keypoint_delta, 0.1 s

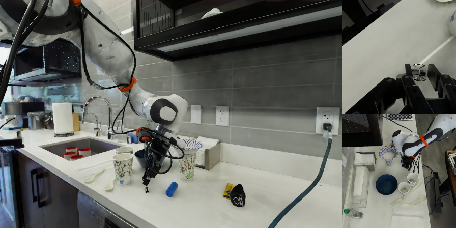R -101 315 623, -41 91 -11, -27 -1 96, 30. Camera 359, 0 9 100, 100 1 0

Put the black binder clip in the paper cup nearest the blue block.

R497499500498499504500499495
